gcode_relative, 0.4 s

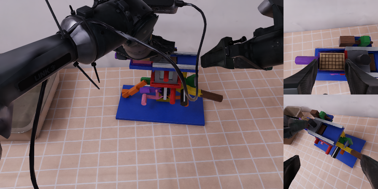R 392 -145 234, 48 58 -66, 41 -81 -41, 100. L 462 25 207, 63 -7 -77, -11 -99 -1, 46. Camera 14 18 543, 68 2 -73, -1 -100 -3

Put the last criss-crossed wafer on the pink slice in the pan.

T1 G91 G1 X0.0 Y0.0 Z0.0 A0.0 B0.0 C0.0 S100.4
T2 G91 G1 X-0.1 Y0.0 Z12.4 A0.0 B0.0 C0.0 S58.0
